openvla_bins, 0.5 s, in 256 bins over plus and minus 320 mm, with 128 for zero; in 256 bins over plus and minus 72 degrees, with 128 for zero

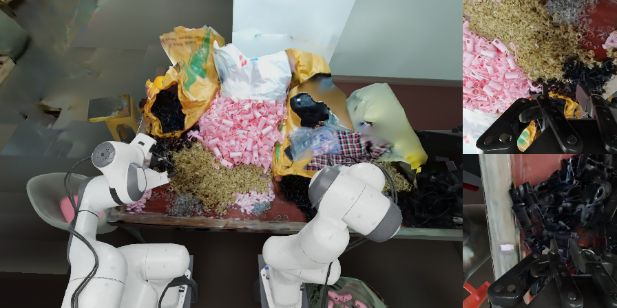R 472 266 1243, -14 52 84, 8 -84 53, 23. L -282 44 983, 15 13 98, -94 31 11, 43. Camera 1241, 2 -54 -84

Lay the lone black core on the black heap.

128 128 128 128 128 128 126 154 138 144 104 143 89 124
